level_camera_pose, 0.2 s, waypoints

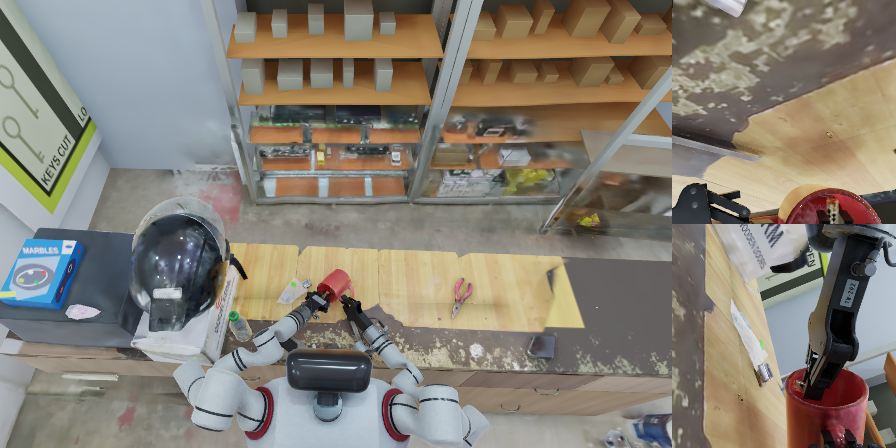R 42 1259 530, -59 10 80, 21 -94 27, 10. L -20 1262 546, 48 56 67, -81 0 58, 11. Camera 1342, 1 83 55, 100 -1 0
R510815383441510580521406527010 L495816386548556567419500558011

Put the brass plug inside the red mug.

R510815383440511580520406528000 L496816387549556566420500560000
